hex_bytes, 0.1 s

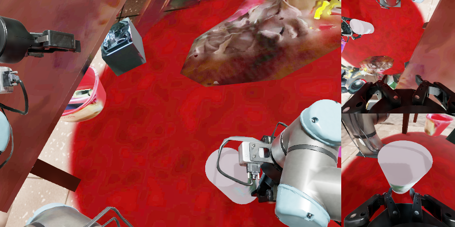R -153 826 266, -54 84 2, 5 0 100, 59. L -437 458 460, 8 88 46, -99 0 17, 88. Camera 868, -35 81 47, 92 40 0

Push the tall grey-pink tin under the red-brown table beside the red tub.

83D80F8297F7803809558800800800800800800000
